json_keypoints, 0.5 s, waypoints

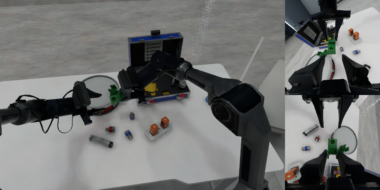R 386 22 157, 13 59 -79, 91 24 33, 28. L 356 114 153, 45 -77 -46, -88 -29 -38, 50. Camera -107 13 723, 65 -8 -76, -10 -99 2
{"right": {"points": [370.3, -48.9, 252.1, 363.6, 16.3, 148.7, 407.8, 28.1, 164.7]}, "left": {"points": [302.2, 205.4, 208.4, 325.3, 103.5, 139.8, 387.1, 123.7, 166.5]}}

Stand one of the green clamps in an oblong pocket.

{"right": {"points": [392.1, -76.2, 264.1, 416.8, -17.6, 161.9, 436.0, -20.0, 167.1]}, "left": {"points": [297.0, 211.8, 212.0, 319.0, 109.2, 143.8, 381.8, 130.0, 169.9]}}
